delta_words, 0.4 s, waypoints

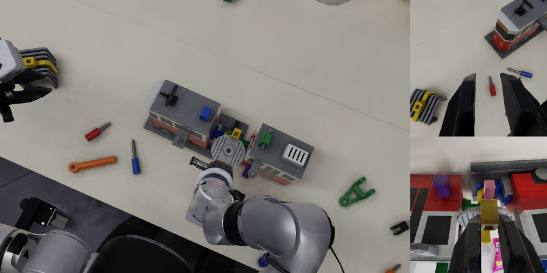R 32 841 158, 15 86 49, -91 -7 41, 14. L -267 691 267, 65 68 34, 47 -1 -88, 23. Camera 946, 0 97 25, 100 0 0

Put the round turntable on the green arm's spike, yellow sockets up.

R right 9 down 6 away 27 ccw 1 close 14 L right 0 open 1
